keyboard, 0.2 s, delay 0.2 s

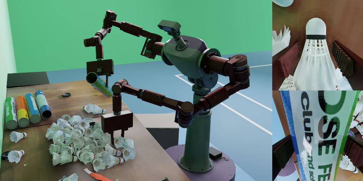R -213 625 1790, 7 83 -55, -99 14 9, 65. L -100 824 1471, -1 100 0, 90 1 44, 49. Base. Camera 845, 0 34 94, 100 0 0

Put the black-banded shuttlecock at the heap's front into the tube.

R> x7 L> x14
